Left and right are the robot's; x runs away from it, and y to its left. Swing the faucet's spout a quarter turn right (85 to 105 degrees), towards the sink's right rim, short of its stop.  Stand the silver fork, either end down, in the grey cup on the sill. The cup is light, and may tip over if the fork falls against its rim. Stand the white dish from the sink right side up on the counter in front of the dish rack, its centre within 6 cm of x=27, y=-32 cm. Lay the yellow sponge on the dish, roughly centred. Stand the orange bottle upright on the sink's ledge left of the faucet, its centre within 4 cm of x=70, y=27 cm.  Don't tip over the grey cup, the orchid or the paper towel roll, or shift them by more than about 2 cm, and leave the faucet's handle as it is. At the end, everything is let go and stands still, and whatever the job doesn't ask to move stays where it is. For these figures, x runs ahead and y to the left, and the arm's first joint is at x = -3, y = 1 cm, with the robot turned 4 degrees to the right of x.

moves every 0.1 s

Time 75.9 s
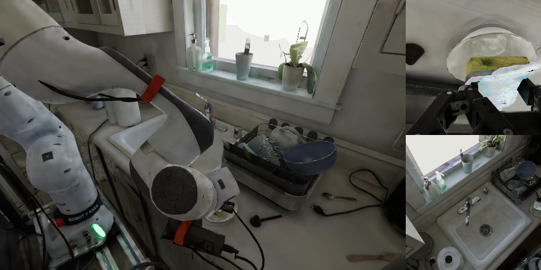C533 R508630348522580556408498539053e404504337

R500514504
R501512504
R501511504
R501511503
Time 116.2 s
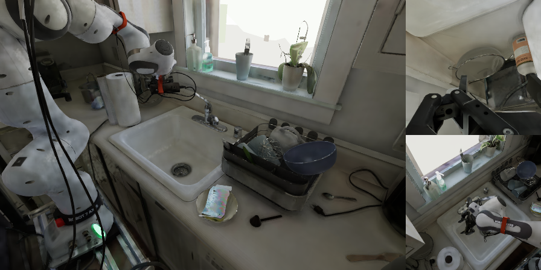C533 R439597508472570566407496464076e402505373

R487500541506493504500
R486501543507493505500e564517515
R486501545507493505500e559521520
R483502549507492503500
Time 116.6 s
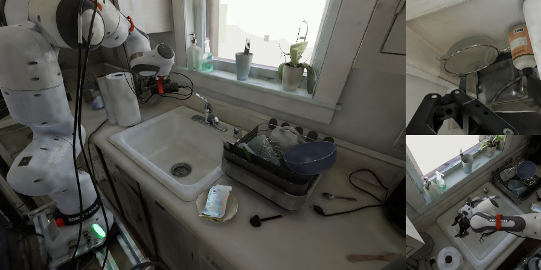C533 R432598519464566566410496456076e419508377

R488502541506494502500
R488504542506494503500
R488505544506493503500
R486506548506492502500
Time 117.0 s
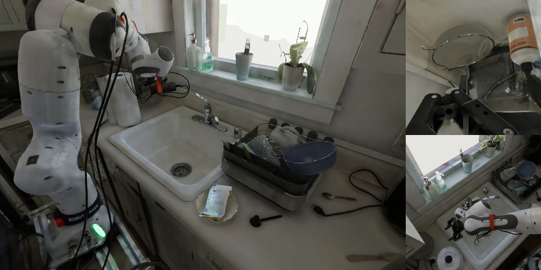C533 R426600528459563566414497450076e427513382

R491505542506494502500
R488507541505492503500
R485508541505490502500
R481510543506487502500
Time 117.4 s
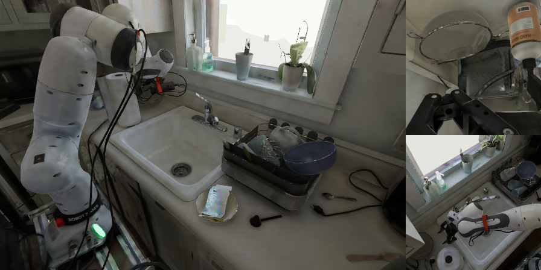C533 R418602538452560564419499441076e434520391

R474512541505482503500
R471514536504479503500
R482512528503483503500
R485512522502483503500
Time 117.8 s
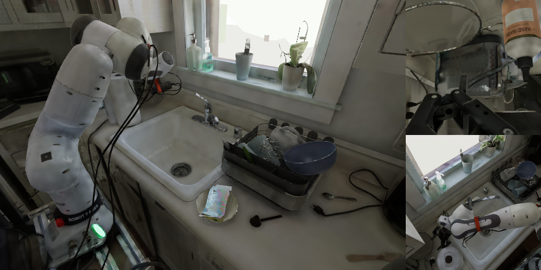C533 R407605546440557556431500427076e438528400

R487511517502483502500
R488511514501483501500
R494509513501488501500
R496509512501490501500
